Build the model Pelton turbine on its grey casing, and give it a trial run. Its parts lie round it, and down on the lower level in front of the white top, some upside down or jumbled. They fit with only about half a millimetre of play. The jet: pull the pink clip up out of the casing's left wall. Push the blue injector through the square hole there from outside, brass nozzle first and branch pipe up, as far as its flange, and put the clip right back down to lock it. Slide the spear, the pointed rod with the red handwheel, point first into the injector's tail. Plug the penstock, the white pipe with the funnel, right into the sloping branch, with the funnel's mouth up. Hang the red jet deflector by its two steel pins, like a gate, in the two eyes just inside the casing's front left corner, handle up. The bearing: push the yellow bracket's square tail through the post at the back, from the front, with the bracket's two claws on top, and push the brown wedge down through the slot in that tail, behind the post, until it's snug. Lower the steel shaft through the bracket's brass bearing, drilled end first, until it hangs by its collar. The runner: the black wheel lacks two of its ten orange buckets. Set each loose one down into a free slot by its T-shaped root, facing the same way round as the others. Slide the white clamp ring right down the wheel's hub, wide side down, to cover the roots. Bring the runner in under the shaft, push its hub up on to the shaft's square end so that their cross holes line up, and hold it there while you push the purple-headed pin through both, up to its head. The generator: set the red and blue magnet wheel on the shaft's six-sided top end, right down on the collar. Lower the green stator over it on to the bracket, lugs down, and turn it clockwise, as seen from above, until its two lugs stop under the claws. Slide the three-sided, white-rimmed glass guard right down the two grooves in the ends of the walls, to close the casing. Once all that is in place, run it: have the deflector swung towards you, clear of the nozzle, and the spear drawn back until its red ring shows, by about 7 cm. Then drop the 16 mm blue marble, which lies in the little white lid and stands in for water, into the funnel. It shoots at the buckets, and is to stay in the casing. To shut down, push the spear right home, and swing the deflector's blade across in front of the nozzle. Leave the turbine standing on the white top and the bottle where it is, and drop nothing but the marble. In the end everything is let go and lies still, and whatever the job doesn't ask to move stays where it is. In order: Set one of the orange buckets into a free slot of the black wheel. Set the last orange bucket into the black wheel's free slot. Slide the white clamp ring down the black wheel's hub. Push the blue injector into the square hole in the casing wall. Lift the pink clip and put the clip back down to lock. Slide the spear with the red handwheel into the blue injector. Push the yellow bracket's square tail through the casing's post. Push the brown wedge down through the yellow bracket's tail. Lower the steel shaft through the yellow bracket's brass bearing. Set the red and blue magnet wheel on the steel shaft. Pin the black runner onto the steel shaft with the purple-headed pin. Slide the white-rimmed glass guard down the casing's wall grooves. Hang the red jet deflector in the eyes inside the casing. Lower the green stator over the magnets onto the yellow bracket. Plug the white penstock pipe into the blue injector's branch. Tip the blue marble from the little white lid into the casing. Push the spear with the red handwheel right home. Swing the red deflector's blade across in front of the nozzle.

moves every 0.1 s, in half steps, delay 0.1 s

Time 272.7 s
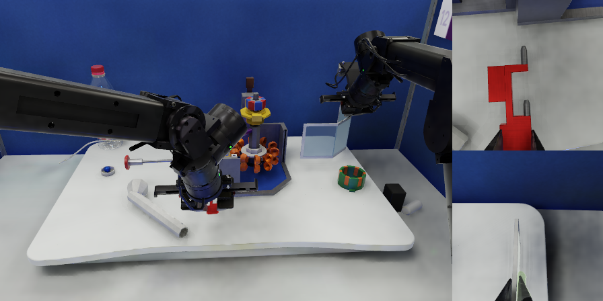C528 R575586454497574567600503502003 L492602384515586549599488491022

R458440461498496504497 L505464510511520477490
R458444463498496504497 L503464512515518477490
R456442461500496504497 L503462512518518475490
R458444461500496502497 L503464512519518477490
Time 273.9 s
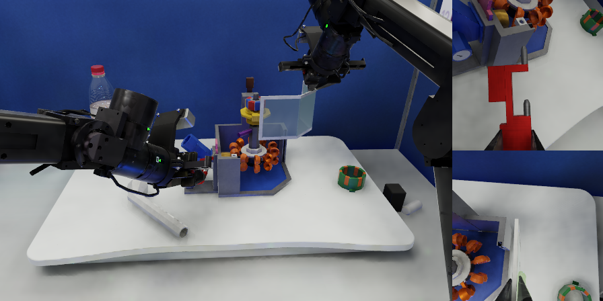C528 R545564433491577563600504509003 L487588386557558558582465454022

R464486500514510499497 L503460510529516488490
R478496505514506501497 L503456512531516488490
R490508507514508501497 L499456510537518488490
R491514510512506501497 L495450510545520489490
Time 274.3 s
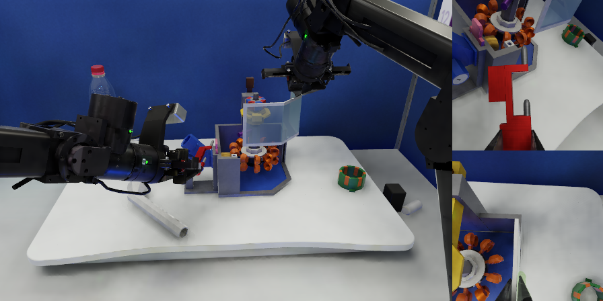C528 R538567431496575566600501506003 L485583387566545561575469442022

R491512510510502505497 L497446510547520489490
R499498510510504503497 L504456506533514492490
R501484512510504503497 L502460506530514494490
R501478510510502503497 L500464506532512496490
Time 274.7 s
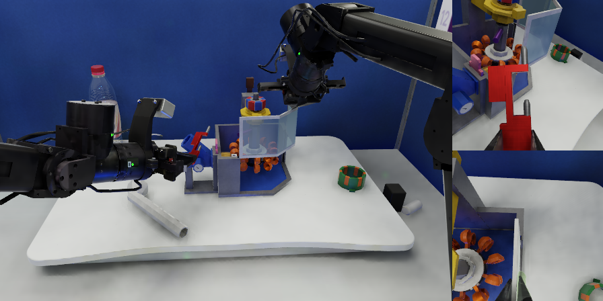C528 R537572431496574567600501505003 L484578388573529562568478430022

R502478508508502502497 L498464506532512496490
R500480508508502502497 L502470504524510495490
R500482508508502502497 L504474502522510497490
R502484506506502502497 L500474502524508497490
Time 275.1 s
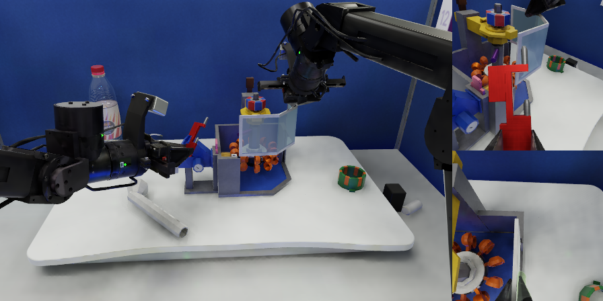C528 R537571431496573568600502504003 L483574388577519561563489423022

R500488504 L500472502526510498490
R500494502 L500470504526510498490
L502476502520506499490
L504482502512504499490
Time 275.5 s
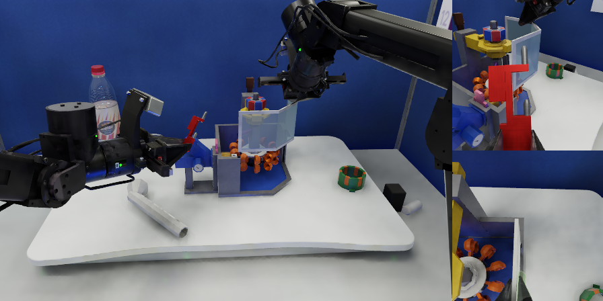C528 R537570432496572570600502504003 L482571389579512559560498420022

L504488500508502498490
L504488500506502498490
L504488502506502498490
L504488502506502498490
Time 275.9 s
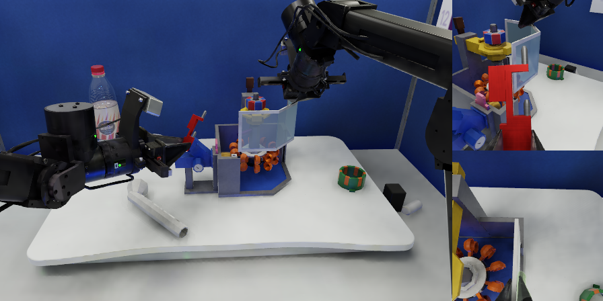C528 R537570432496572570600502504003 L482571389580512559560498420022

L504488500506502498490
L502490500
L502494500
hold
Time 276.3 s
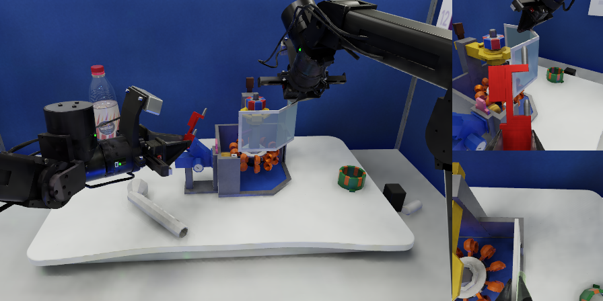C528 R537570432496572570600502504003 L482570389580510559559500419022

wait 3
R500506500
R500512500
R500518500
R500512500
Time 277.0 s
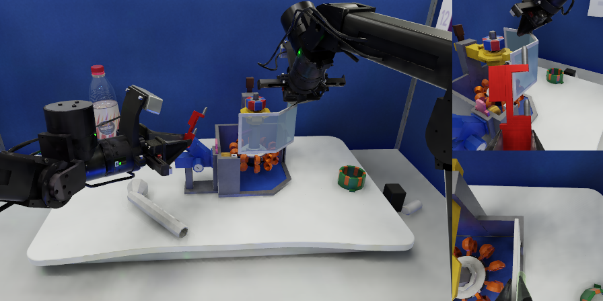C528 R537572432496572569600502504003 L482570389580510559559500419022

R500504500
R500502500
hold
R502502500
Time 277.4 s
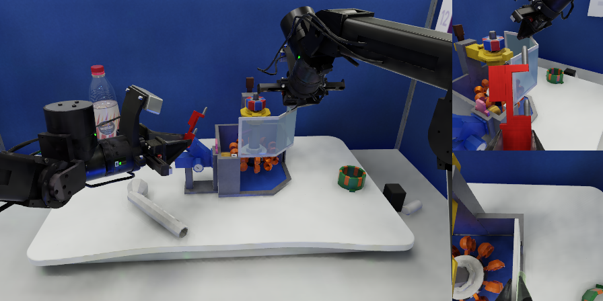C528 R537573432496572569600502504003 L482570389580510559559500419022

R502502500
hold
R502502500
R502502500
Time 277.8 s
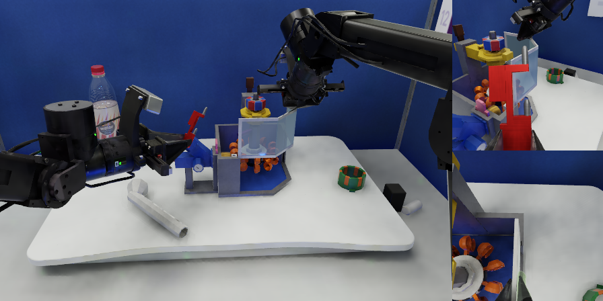C528 R537574432496572569600502504003 L482570389580510559559500419022

R502502500
R502504498
R502504498
R502504500
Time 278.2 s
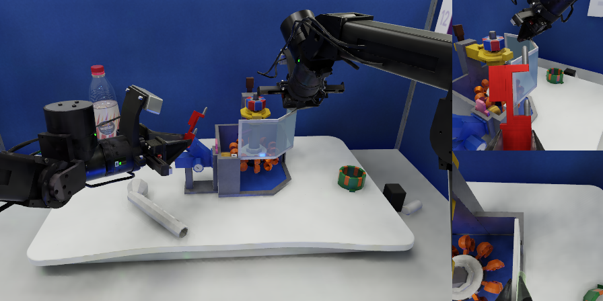C528 R537574432496572569600502504003 L482570389580510559559500419022

R502506500
R502508500
R502510500
R500512500
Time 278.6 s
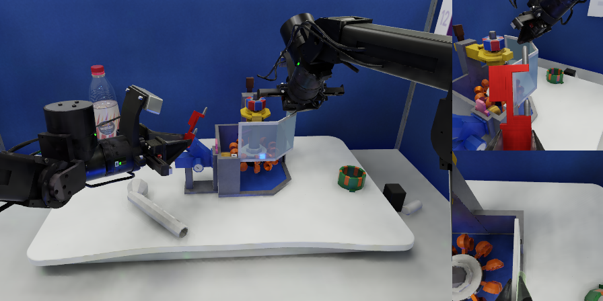C528 R537576432496572569600502504003 L482570389580510559559500419022

R502514500
R502514500
R502512500
R502508500
